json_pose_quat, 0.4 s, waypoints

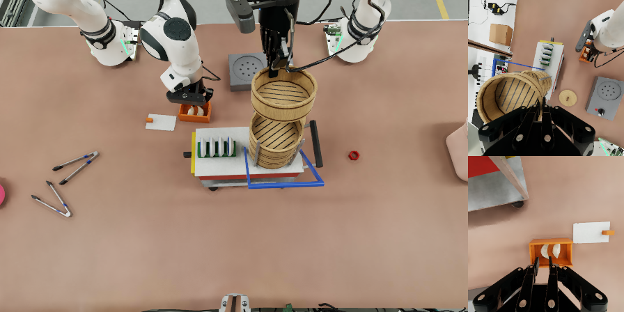R 295 -129 84, 0 0 -100, -12 -99 0, 27. L 431 107 434, 27 2 -96, -93 -26 -27, 7. Camera 829 27 933, -35 -2 -94, 0 100 -2
{"right": {"position": [0.295, -0.129, 0.084], "rotation": [0.002, 0.998, -0.059, 0.000], "gripper": 0.027}, "left": {"position": [0.431, 0.107, 0.434], "rotation": [0.091, -0.788, 0.601, -0.102], "gripper": 0.007}}

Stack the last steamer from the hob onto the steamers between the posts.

{"right": {"rotation": [0.002, 0.998, -0.059, -0.001]}, "left": {"position": [0.456, 0.113, 0.430], "rotation": [0.112, -0.762, 0.625, -0.124], "gripper": 0.000}}
